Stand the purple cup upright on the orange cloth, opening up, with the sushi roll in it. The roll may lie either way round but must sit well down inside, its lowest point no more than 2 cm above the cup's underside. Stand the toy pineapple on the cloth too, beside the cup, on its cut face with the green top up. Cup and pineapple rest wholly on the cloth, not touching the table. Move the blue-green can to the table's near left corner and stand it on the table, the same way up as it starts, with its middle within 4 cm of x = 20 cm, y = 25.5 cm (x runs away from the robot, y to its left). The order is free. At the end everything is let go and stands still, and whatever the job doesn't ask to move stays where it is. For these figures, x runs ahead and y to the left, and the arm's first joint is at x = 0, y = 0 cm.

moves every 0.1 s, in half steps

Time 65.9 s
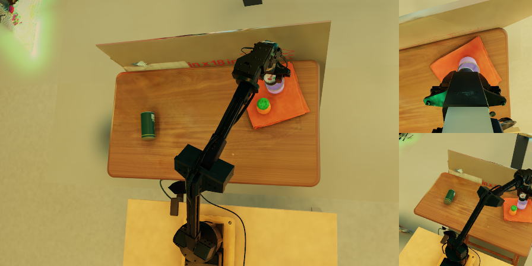C569 R479697323500600503403499523031

R506492496
R503494497
hold
hold
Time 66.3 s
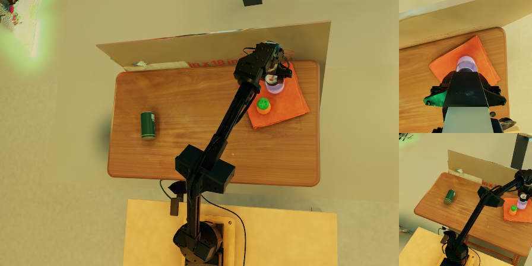C569 R479697322500600503403499523031

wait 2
R500506500
R500512500
R500516500
R501510503
R501514503
R501516503
R501518503
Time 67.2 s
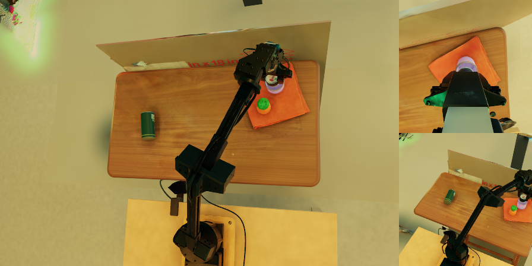C569 R480698322500600503403499523031

R500522500
R500524500
R499522502
R499520502
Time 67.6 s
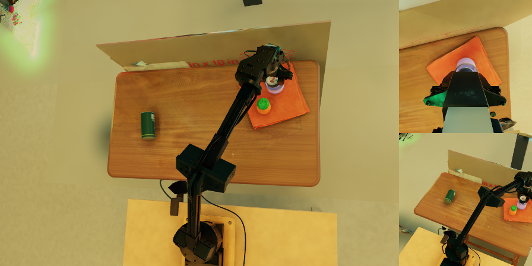C569 R480701322500600503403499523031

R499516502
R499512502500500500514
R499508502502500501512
R502506501502500501510
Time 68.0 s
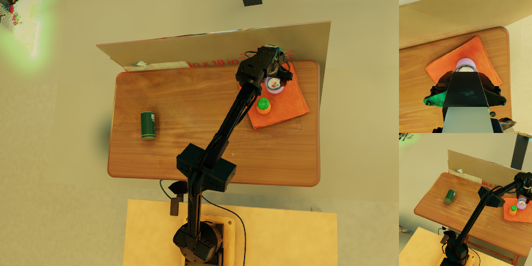C569 R480702322500600503403499523041

R501506503
R501506503
R502506501
R501504498
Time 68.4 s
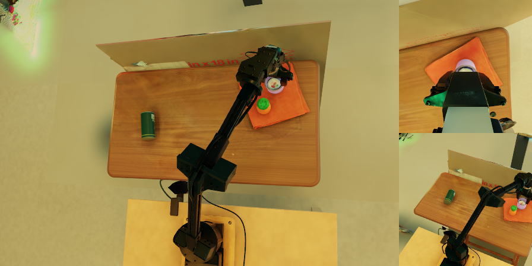C569 R480703322500600503403499523041

R500502500
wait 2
R494472500
R486446497
R462450493498500499510
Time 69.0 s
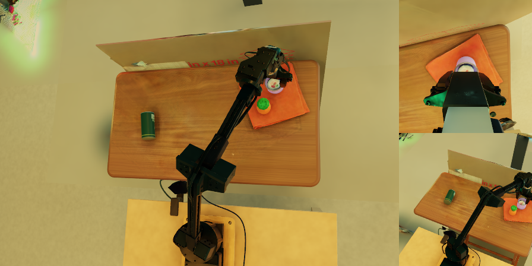C569 R479700321500600502403499523043

R441452491501500498510
R427466487500500500505
R413482490
R412486492
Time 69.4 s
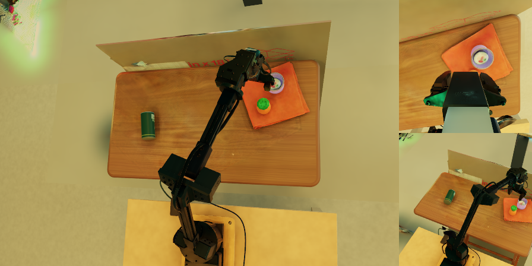C569 R468695318499600501403499524050

R415488491
R415490491496492500500
R416492489487490501500
R415494487482488501500
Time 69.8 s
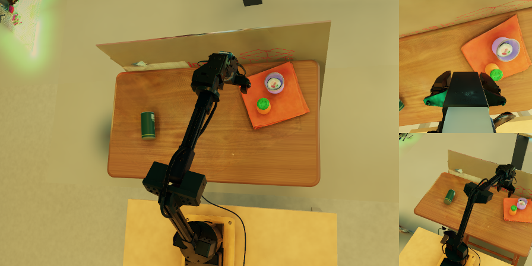C569 R454694317498600498402499522050

R414496484480488501500
R414496482480488501500
R416498483478486500500
R416498483478486500500
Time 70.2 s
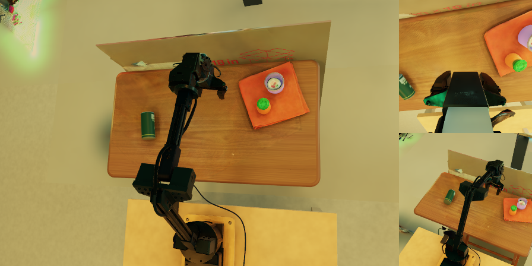C569 R441694314497599486401500516050

R416498483478488500500
R415498485480488501500
R415498485480488502500
R416498483480488502500
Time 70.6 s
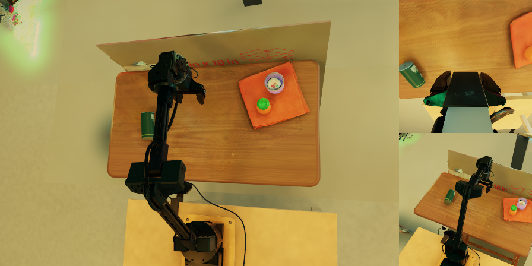C569 R426694310500596471400502508050

R414500482478488502500
R414500482478488500500
R414500482480486501500
R415500480480486502500
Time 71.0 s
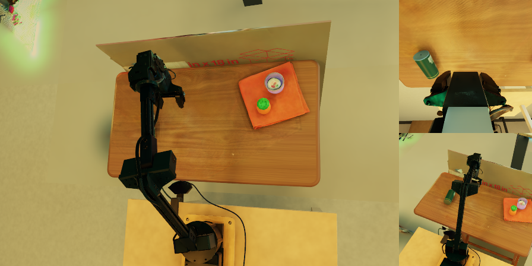C569 R412694307501591459400501501050

R415500480480488502500
R417502481478488502500
R417506481478488500500
R443506485487492499500
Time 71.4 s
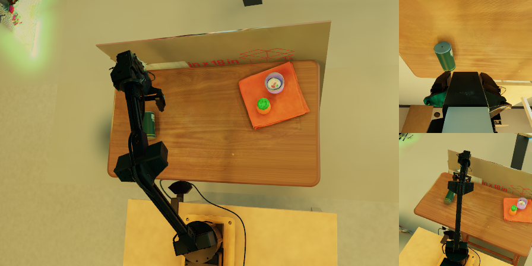C569 R398695305503586448400500495050

R452510485488492502500
R453508487487494501500
R451510487486494498500
R464510487490494498500
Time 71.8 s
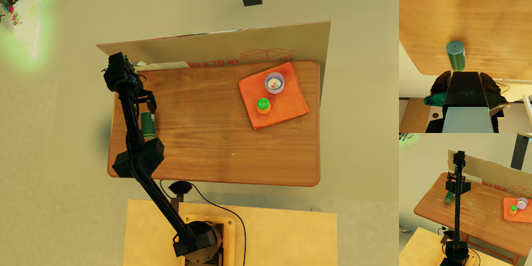C569 R391697304504582443400499492050

R475512488494494500500
R480514490
R481514492
R481514492
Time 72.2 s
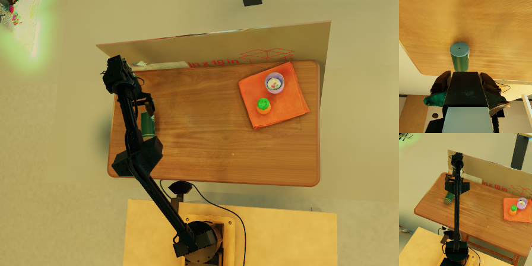C569 R390700303505580441400499490050

R483512493
R483512495
R483514493
R483512493
